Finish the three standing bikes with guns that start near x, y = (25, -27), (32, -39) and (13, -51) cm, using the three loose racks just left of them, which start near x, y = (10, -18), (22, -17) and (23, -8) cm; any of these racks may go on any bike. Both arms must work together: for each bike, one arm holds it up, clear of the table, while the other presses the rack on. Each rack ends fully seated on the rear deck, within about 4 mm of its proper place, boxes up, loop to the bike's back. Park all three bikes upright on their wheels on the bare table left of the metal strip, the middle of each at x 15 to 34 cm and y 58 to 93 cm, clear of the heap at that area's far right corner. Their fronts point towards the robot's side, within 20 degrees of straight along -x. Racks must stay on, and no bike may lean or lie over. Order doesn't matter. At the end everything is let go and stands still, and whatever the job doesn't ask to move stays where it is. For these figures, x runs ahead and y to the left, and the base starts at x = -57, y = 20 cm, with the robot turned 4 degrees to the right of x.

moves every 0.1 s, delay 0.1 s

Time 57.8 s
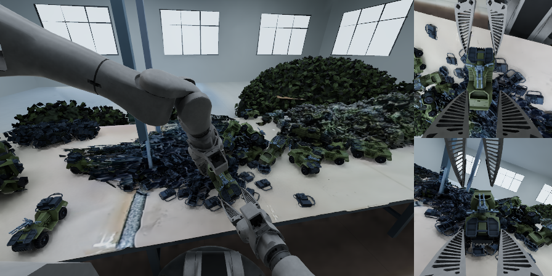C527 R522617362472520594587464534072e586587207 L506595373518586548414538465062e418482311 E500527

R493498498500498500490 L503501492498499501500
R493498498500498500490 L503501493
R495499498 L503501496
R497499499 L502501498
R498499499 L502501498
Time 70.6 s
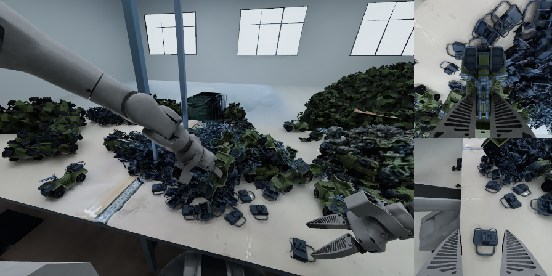C528 R582632327440576524536499593090e632550222 L511609378544578545425504566029e424481307 E500527

R503502499
R503502499
R502502499
R501501499
hold
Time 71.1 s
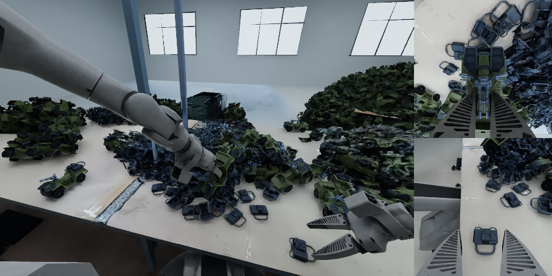C528 R583633326440577524536499593090e632550222 L511609378544578545425504566029e424481307 E500527

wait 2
R500505501500500501500 L500499500501503502490
R500510502501501502500 L500499501502505503490
R499517506503502506500 L500498502502510506490
R498522508504502509500 L500499502502514509490
R498520511504502508500 L499498502502516511490
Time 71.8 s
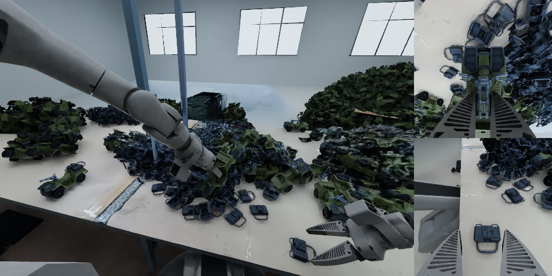C528 R583642325436572525538502592090e631553223 L511609379543580541435496576029e428478307 E500527

R497515514505501506500e494521508 L500498501502516511490
R493510514504501503500e493522505 L501498501501517511490
R491504519504501502500 L502498500500517512490
R491504512 L502498500500516512490
R493502510 L502499499500516512490
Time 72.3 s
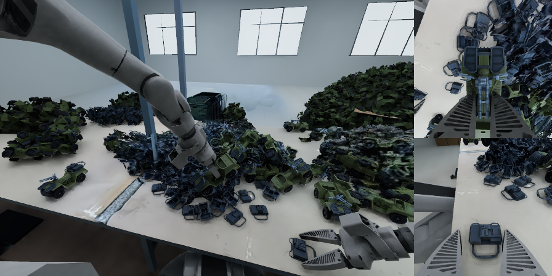C528 R580649329433568528540501592090e629559226 L511609378536588529462485591029e440474307 E500527

R495499507e495512500 L502500499499516512490
R497497505e494513497 L502499499499516513490
R497497504501500501460 L502499499499515513490
R498498502501500500460 L503499499499515513490
R498499501500500500460 L503498500500515514490
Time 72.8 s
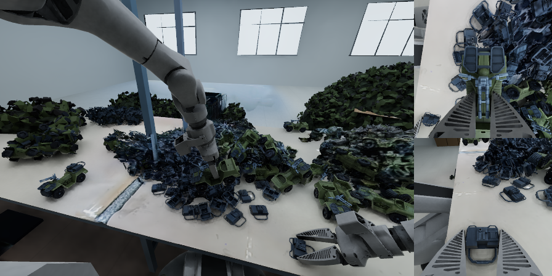C528 R579649330432568529539500592066e628562226 L510609377522596519492482598029e456472306 E500527

R498499501500500501460 L503498501500515514490
R499491501500500501460e497503496 L504496501501515513490
R499483501500500500460e498501494 L504496501502514513490
R494475503501500502490 L504497500502510509490
R489472503501500505490 L503498499501506506490
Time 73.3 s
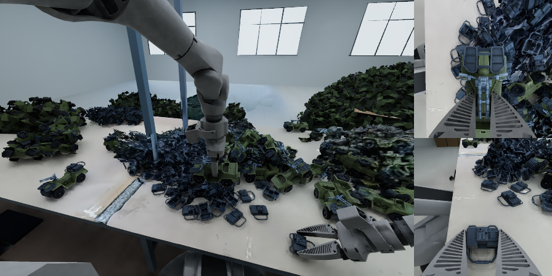C528 R579643332432567530539499592066e628563226 L511608378505598517519482596029e470473304 E500527

R491478503501500505490 L502499499501503503490
R488481509502500506490
R482477516503499509490 Le496501503
R481472521505499511490 Le495501503
R484470526506499509490 L500503498
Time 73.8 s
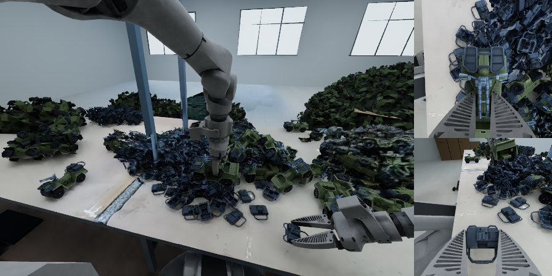C528 R571632336423556531538502592066e627564228 L511607378502598519522481596029e473473303 E500527

R484470527506499508490 L500502499
R484470528506498508490
R491479520504499505490
R493477522504499503490
R489475523504498503490
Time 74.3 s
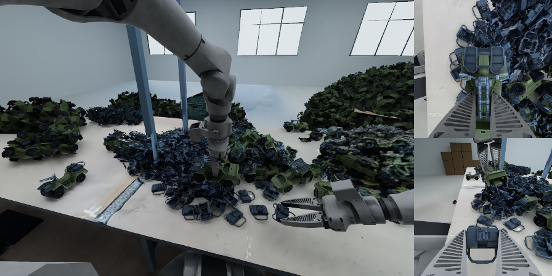C528 R565622346417545533536500593066e627567235 L511607378502598518522482596029e472473304 E500527

R488471528505498504490
R493478521503499503490
R492477520503499500490e504494516
R488476522503498498490e505492519
R485472525504498497490
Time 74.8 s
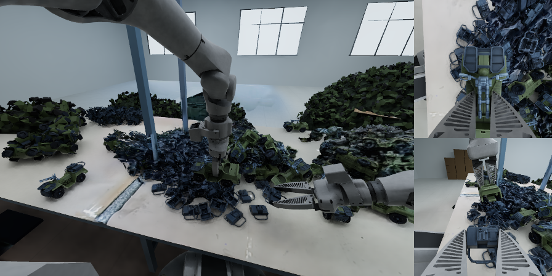C528 R559612356415542532533496594066e627567244 L511607378502598518522482596029e472473304 E500527

R490478519503499499490
R486479516502498496490
R481477517502497493490
R479472520503497492490e500495525
R478475518502498491490e498497526
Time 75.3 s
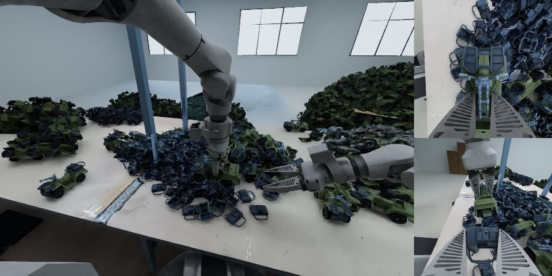C528 R552602365418549530529490595066e628563253 L511607378502598518522482596029e472473304 E500527

R476478514502498491490
R479480511502498491490
R489486508502499494490
R491488507502499495490e495503513
R490493504501499495490e494506514
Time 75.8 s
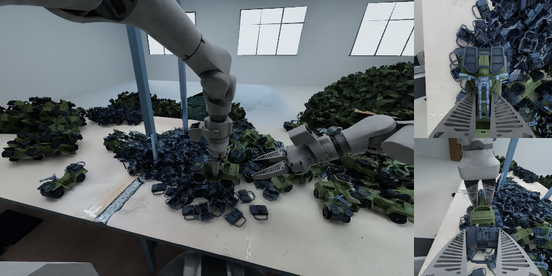C528 R543596369424558529525485596066e628561263 L511607378502598518522482596029e472473304 E500527

R487491503501499496490
R490493503500499497490
R492493503501500497490
R494493503
R494496502500500497490
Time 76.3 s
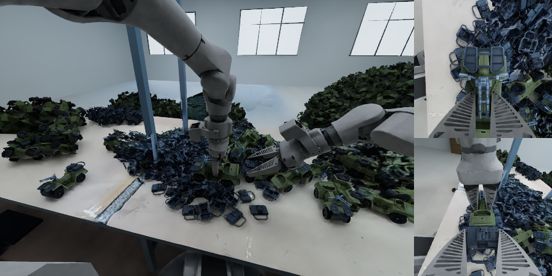C528 R538593369427562529524484596066e626562268 L511607378502598518522482596029e472473304 E500527

R495497502500499497490
R494493502501499497490
R495496501
R497497501
hold
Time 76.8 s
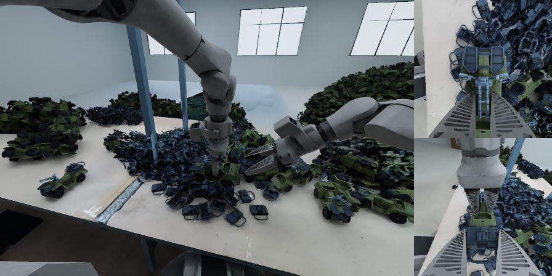C528 R536592370429565528522483596066e625561271 L511607378502598518522482596029e472473304 E500527

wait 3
B503503494
B504507489
B505512484
B506515482
B506518480
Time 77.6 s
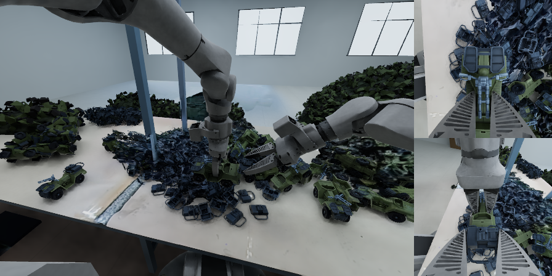C527 R535590374429565529524483596066e623559274 L510605382503598518524482595029e470471309 E500527

B507518480
B507519480
B507519481
B507519481
B506519481
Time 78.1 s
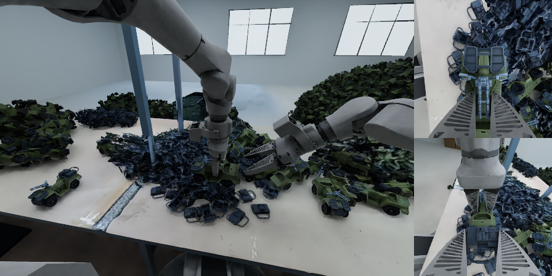C527 R536587375429565529523483596066e624556276 L511603384503598518523482596029e471469310 E500527

B506519481
B506519480
B506519480
B507519480
B507519481
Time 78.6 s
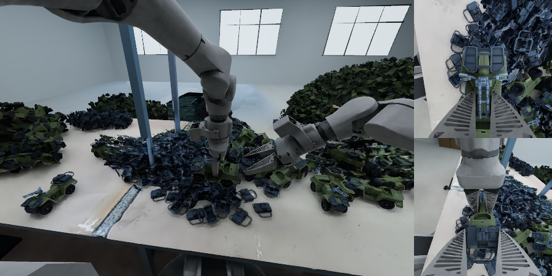C527 R532593375429565529524483596066e620562275 L507608383503598518523482596029e467474310 E500527

B507519481
B507519481
B506519481
B506519481
B506519480
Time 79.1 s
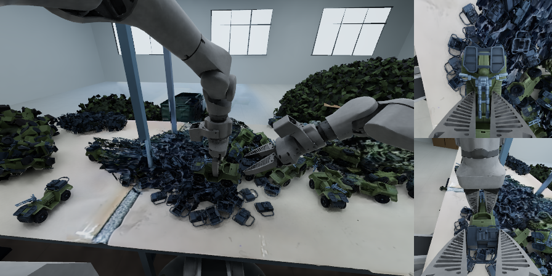C527 R535591373429565528523483596066e624561274 L510607381502598518522482596029e471473307 E500527

B507519480
B507519480
B507519480
B505515486
B504510492
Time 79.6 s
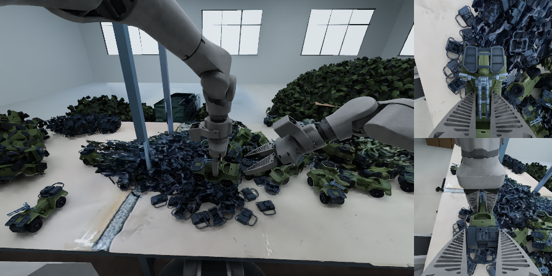C527 R535590374429565529524483596066e624560275 L510606383503598518524482595029e471472309 E500527

B503506497
hold
hold
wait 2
R497500501
R493500502
